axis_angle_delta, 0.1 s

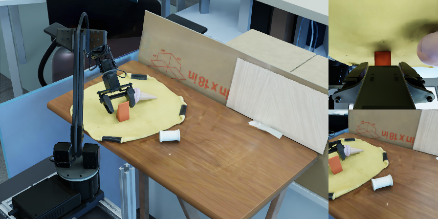R 242 130 35, -22 -68 -70, 95 -32 1, 54. Camera -528 -784 861, 58 57 -57, 70 -71 0

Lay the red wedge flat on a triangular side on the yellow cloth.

position: 0.3 0.1 0.7; rotation: -0.03 0.11 -0.99 9.6; gripper: 5.6
